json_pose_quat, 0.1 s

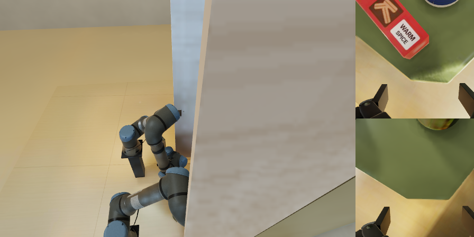R 578 -149 250, -12 11 -99, 83 55 -4, 88. L 363 150 264, 25 -18 -95, -84 -53 -12, 87. Camera 293 -528 1739, 6 66 -75, 100 -9 0
{"right": {"position": [0.578, -0.149, 0.250], "rotation": [0.079, -0.474, -0.877, -0.018], "gripper": 0.088}, "left": {"position": [0.363, 0.150, 0.264], "rotation": [0.018, 0.861, -0.484, 0.155], "gripper": 0.087}}

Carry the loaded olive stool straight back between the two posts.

{"right": {"rotation": [0.079, -0.474, -0.877, -0.017]}, "left": {"position": [0.358, 0.154, 0.250], "rotation": [0.016, 0.858, -0.490, 0.150]}}
